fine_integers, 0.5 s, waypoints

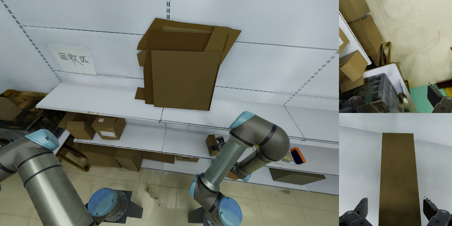R 489 -408 101, 42 6 -91, 14 -99 0, 87. L 97 667 632, 20 43 -88, -92 40 -2, 87. Camera -56 1 1184, 65 2 -76, 7 -100 3
48947,-40837,10138,-30332,-2140,-6715,8719,9676,66716,63167,-14873,22507,3502,8720

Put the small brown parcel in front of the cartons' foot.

49108,-40700,9450,-30318,-2145,-6670,8735,9680,66717,63173,-14879,22513,3487,8733
